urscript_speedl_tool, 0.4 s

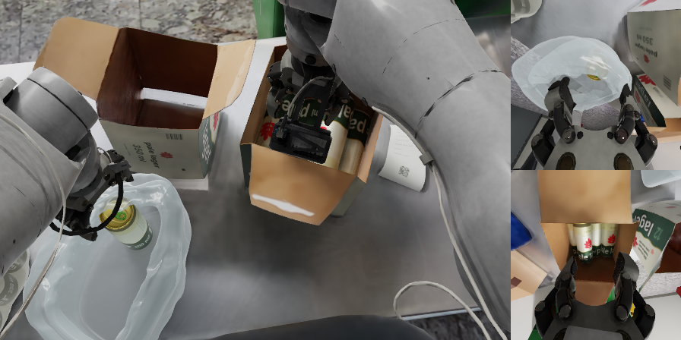R 67 641 328, -3 99 -11, -95 0 30, 69. L -215 697 214, -1 100 0, 57 1 82, 85. Camera 912, 0 94 35, 100 0 0

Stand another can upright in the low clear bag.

speedl(in_tool([-0.053, -0.027, -0.004, 0.00, -0.13, -0.01]), a=5) # right
rq_move(107) # right
speedl(in_tool([0.000, 0.000, 0.000, 0.00, 0.00, 0.00]), a=5) # left
rq_move(74) # left
